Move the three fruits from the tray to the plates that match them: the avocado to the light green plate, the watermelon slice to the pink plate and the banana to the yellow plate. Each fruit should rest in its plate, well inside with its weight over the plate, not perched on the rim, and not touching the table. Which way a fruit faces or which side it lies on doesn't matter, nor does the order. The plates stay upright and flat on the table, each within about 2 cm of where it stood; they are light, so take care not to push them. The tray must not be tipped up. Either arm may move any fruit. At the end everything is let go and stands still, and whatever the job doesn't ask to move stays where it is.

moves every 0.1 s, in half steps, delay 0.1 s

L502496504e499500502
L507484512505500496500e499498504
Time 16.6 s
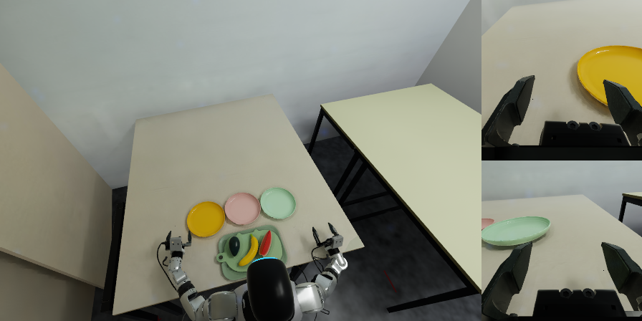C550 R593757363473489596596507528082e576742294 L420755356488514598599513510082e454742275

L515468525510498492500e497498508
L525452538516498487500e495496514
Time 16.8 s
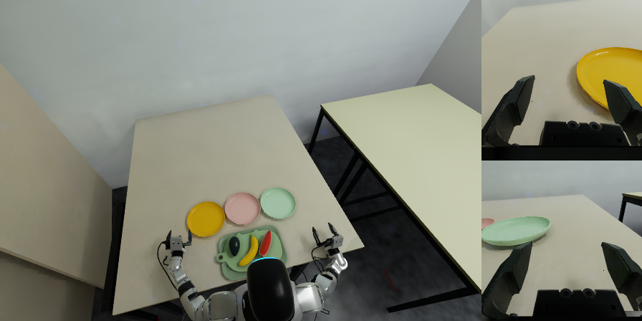C550 R593757363473489596596507528082e576742294 L421753357488513598599512510082e454742276

L538438550518500484500e493492517
L556432557517504478500e493490522
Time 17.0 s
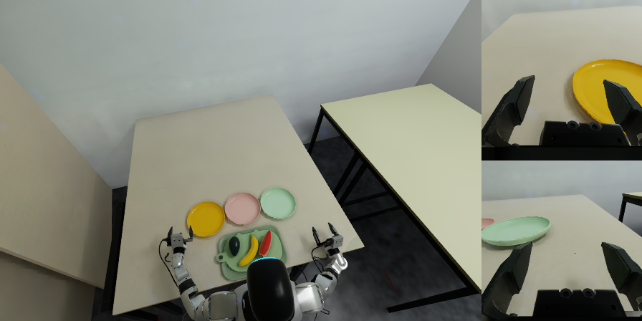C550 R593757363473489596596507528082e576742294 L423749361487508599599508512082e454742277

L574432558514508473500e493490524
L594438557510512468500e492488526
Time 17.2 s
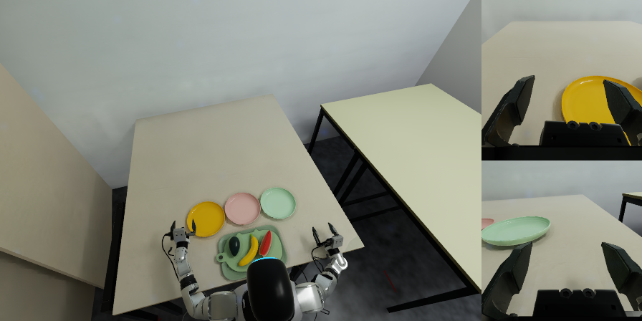C550 R593757363473489596596507528082e576742294 L428742366488503599599502511082e453741279

L615446551502516468500e494486527
L636458542495522468500e493486529
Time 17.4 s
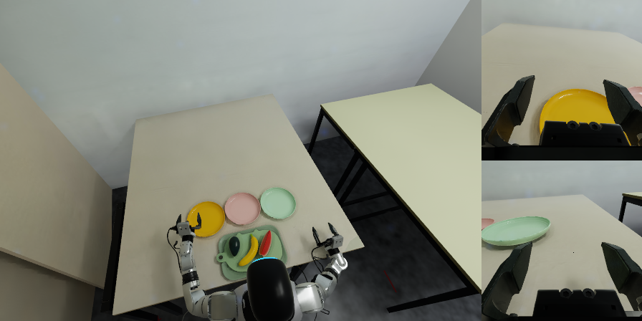C550 R593757363473489596596507528082e576742294 L436736371491501600599493509082e452740281

L656474526485530473500e493484529
L670490509474536478500e493482529
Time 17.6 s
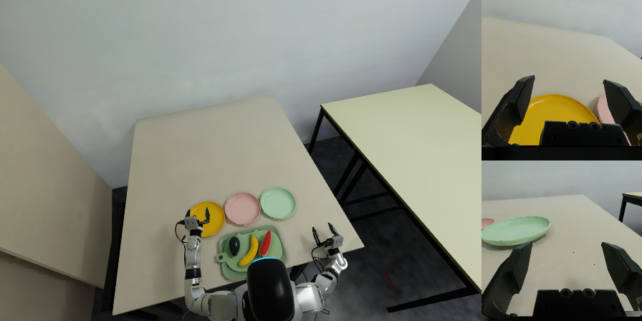C550 R593757363473489596596507528082e576742294 L447732375498502600599484502082e451738284

L680506487467540485500e494482530
L683522462462542496500e494480527
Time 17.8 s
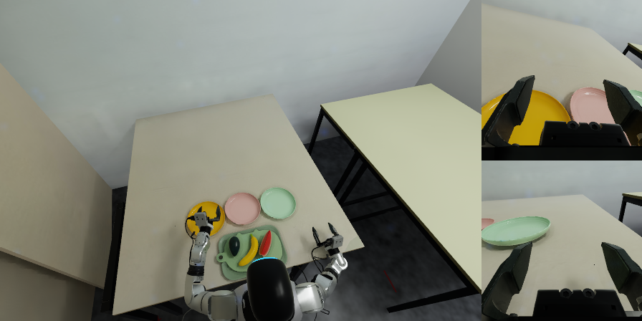C550 R593757363473489596596507528082e576742294 L462731376509509599597478494082e451737287

L674536437459546506500e495480525
L659546415459548518500e496480524
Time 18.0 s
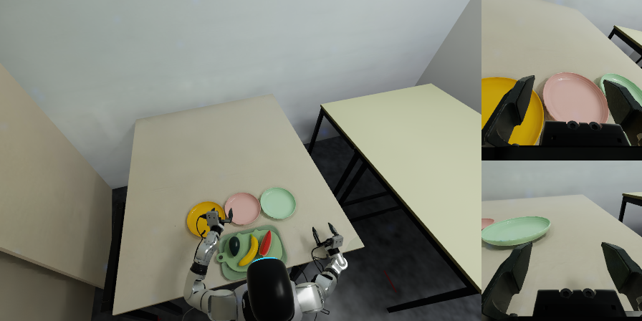C550 R593757363473489596596507528082e576742294 L478732372521520596596476484082e450735289

L637554397460548526500e497482522
L612554388464546531500e495482521
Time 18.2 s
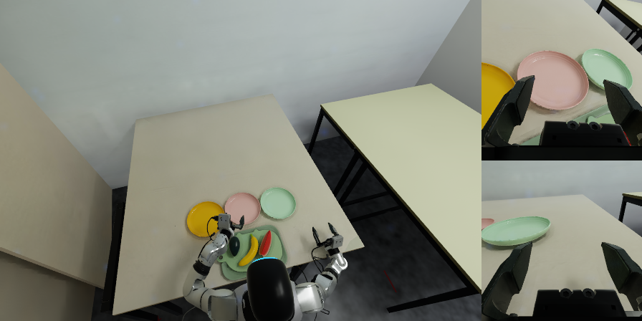C550 R593757363473489596596507528082e576742294 L491736365533532589594479473082e449733291

L588554385469544535500e497482519
L564548391475542536500e498484518
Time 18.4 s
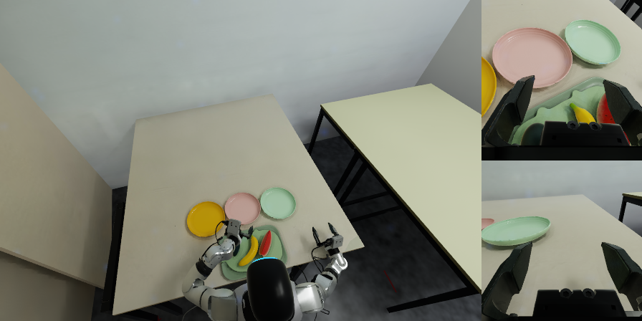C550 R593757363473489596596507528082e576742294 L501740355540545580591485462082e449731293

L543542401482538534500e498486513
L526534419485530529500e499490509
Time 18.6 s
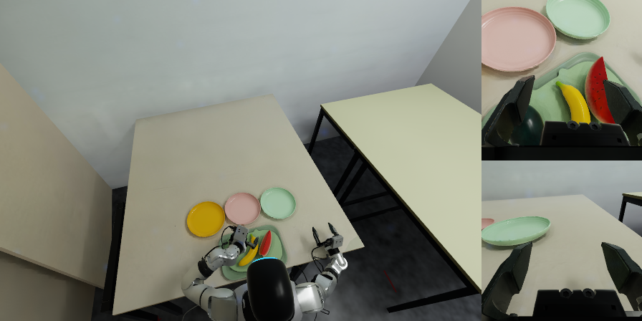C550 R593757363473489596596507528082e576742294 L506744345545554571587492451082e449730294

L514526440490522522500e500492507
L509516462494516513500e501496506
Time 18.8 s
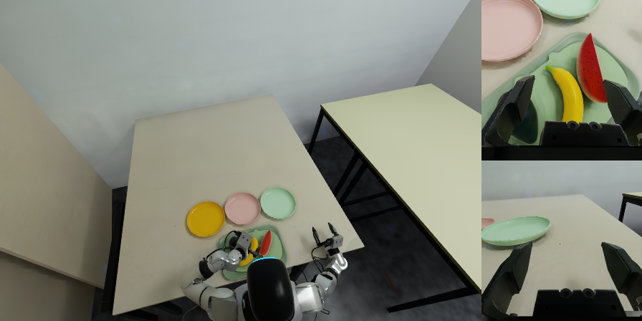C550 R593757363473489596596507528082e576742294 L508747339546561565583497444082e448729295

L502508482497508508500e501498503
L501502496
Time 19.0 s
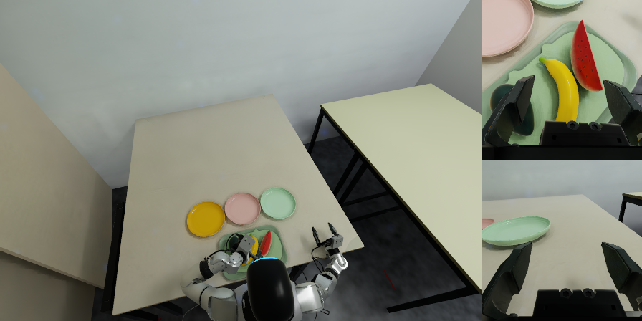C550 R593757363473489596596507528082e576742294 L509748335546563562580499440082e448728295

hold
hold
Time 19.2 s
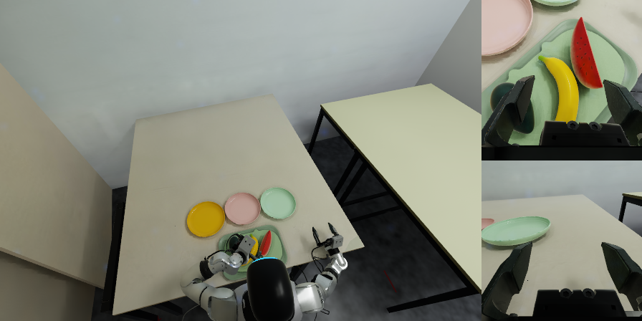C550 R593757363473489596596507528082e576742294 L509748335546564562580500440082e448728296

hold
hold
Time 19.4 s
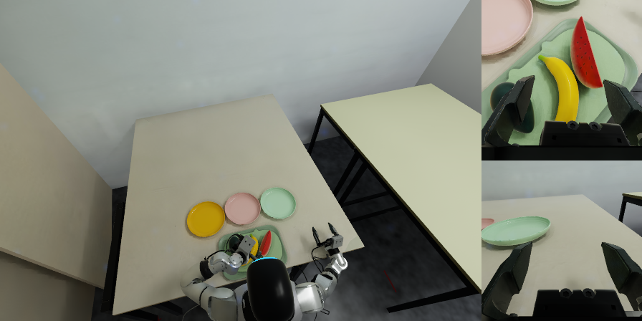C550 R593757363473489596596507528082e576742294 L509748335546564561580500440082e448728296

hold
hold
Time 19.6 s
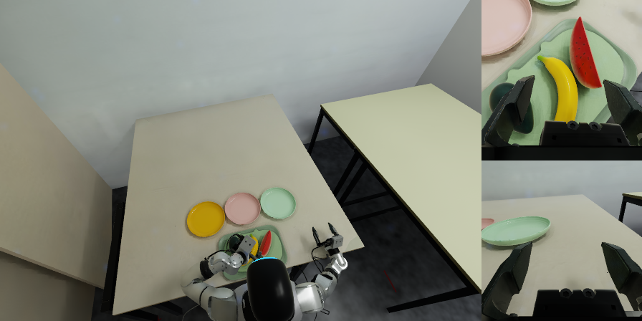C550 R593757363473489596596507528082e576742294 L509748335546564561580500440082e448728296

hold
hold
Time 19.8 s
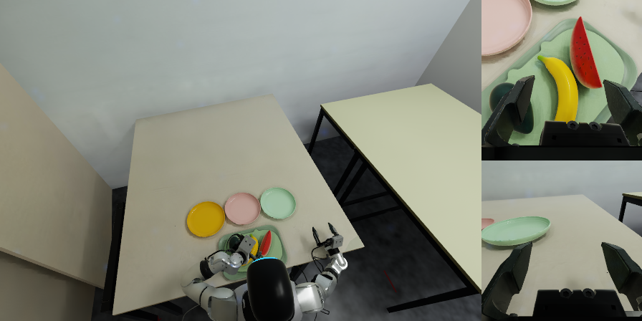C550 R593757363473489596596507528082e576742294 L509748335546564561580500440082e448728296

hold
L497524493494494501480
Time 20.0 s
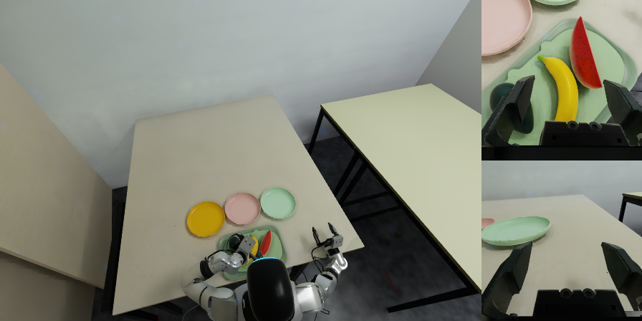C550 R593757363473489596596507528082e576742294 L509748335546564561580500440082e449728296

L495552482488490507480
L495570482487488508489
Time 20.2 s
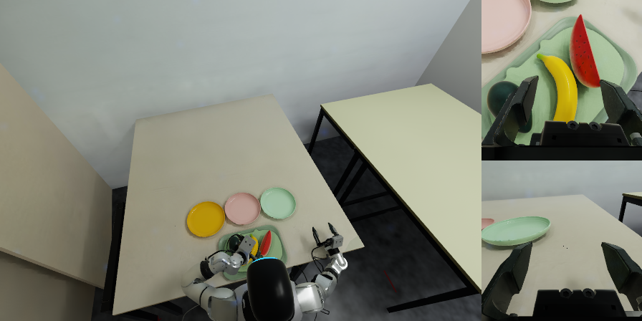C550 R593757363473489596596507528082e576742294 L509751334545566560581499441068e449730295

L496570488492490509500
L498558496496494507500
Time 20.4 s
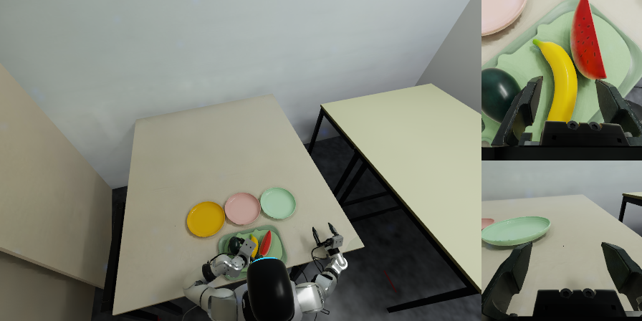C550 R593757363473489596596507528082e576742294 L509757332541569559583498444062e450733293

L501546503
L502534504
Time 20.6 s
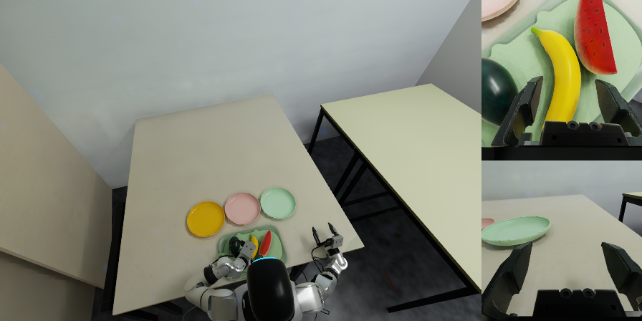C550 R593757363473489596596507528082e576742294 L508762332539571558584499445062e451735291

L503528502
L503516499
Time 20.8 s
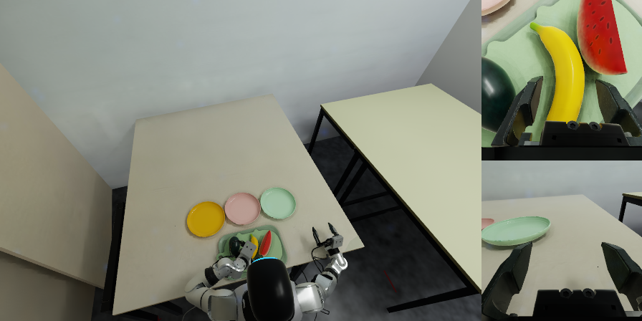C550 R593757363473489596596507528082e576742294 L508764332539571559584499446062e452736290

L501508498
L502504497
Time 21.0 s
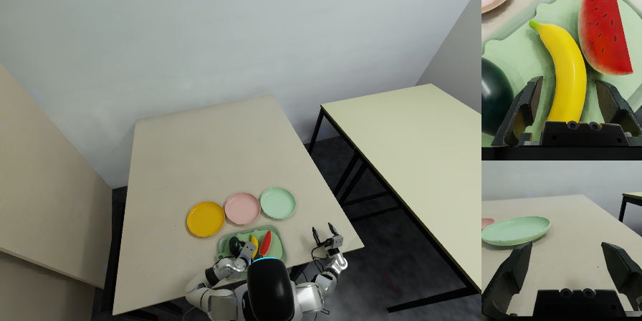C550 R593757363473489596596507528082e576742294 L508766333538571559584500446062e452736290

L501504496
L501504496
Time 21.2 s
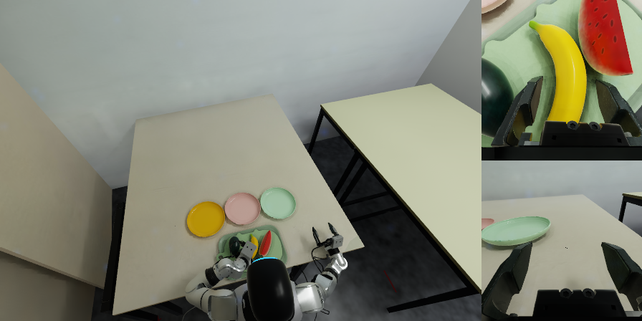C550 R593757363473489596596507528082e576742294 L509766333538571559584500446062e452736290

L502502494
L502502497
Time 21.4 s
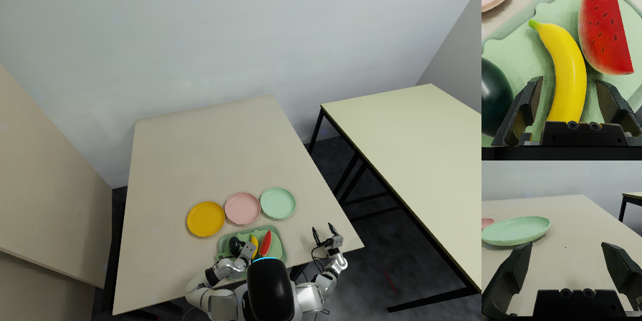C550 R593757363473489596596507528082e576742294 L509766333539571559584499446062e452736290

hold
hold
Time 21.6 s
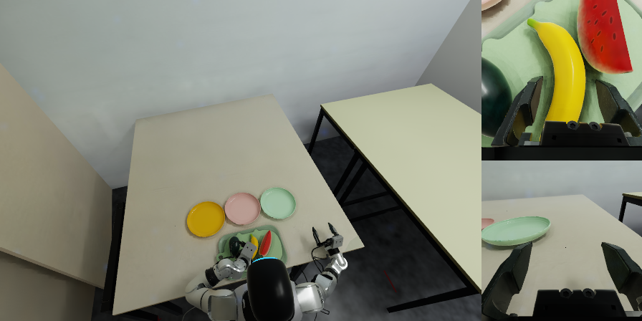C550 R593757363473489596596507528082e576742294 L509766332539571559584499445062e452736290

hold
hold
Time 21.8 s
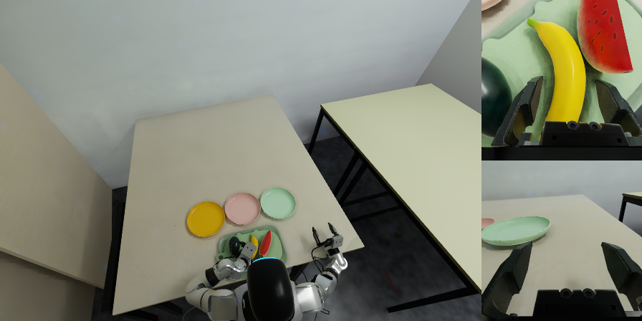C550 R593757363473489596596507528082e576742294 L509766332539571559584499445062e452736289

L500500500500498500460
L500500500500498500460
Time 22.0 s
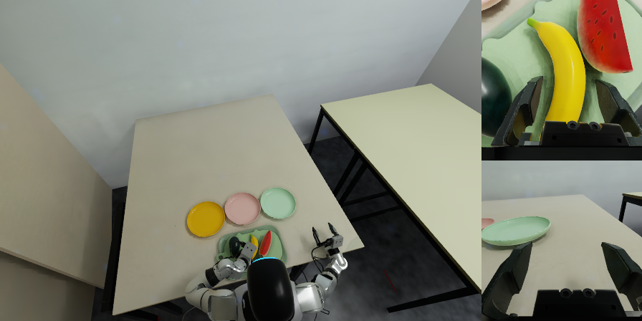C550 R593757363473489596596507528082e576742294 L509766332539571559584499446055e452737289

L500500500500500500460
L501500498498500499465
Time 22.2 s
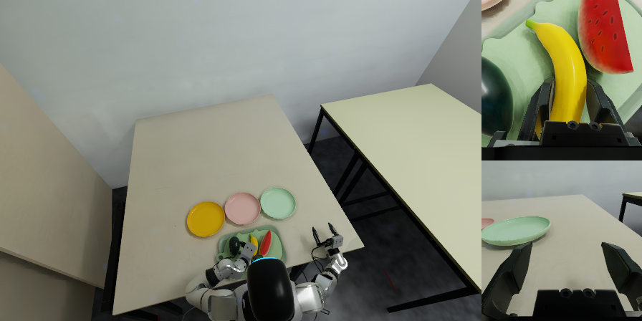C550 R593757363473489596596507528082e576742294 L509766332538571559584500446035e452737289

L501500498498500499466
L500500500500500500466
